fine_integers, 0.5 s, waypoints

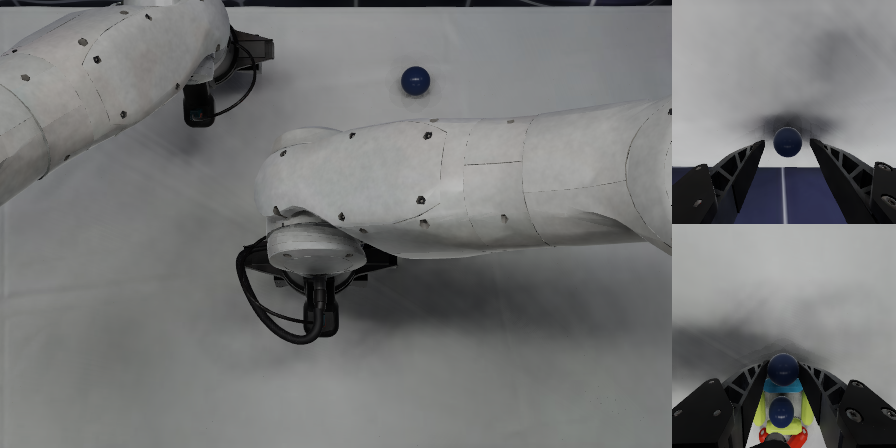R 354 16 33, 0 0 -100, 0 100 0, 34. L 615 139 31, 37 0 -93, 0 100 -1, 56. Camera 148 -4 847, 31 1 -95, 0 -100 -1
35442,1568,3275,-58,31411,-53,3375,61480,13923,3056,-79,27640,-63,5564

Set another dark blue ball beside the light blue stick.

35505,1532,2189,-44,31401,-62,2290,61403,13886,2023,-98,27651,-53,5618
